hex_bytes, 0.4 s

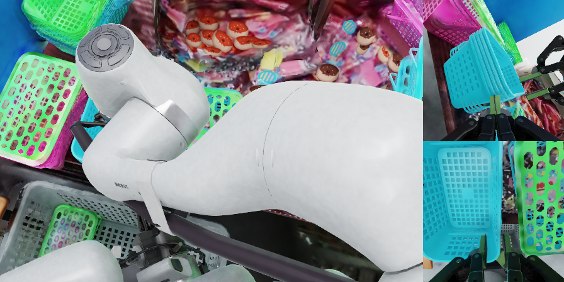R -132 809 252, -2 100 -1, 98 2 -22, 26. L -139 859 178, -39 11 91, 37 -89 27, 0. Camera 954, 0 96 29, 100 0 0

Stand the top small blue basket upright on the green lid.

800801805800800800B407FD804803800800800FF4
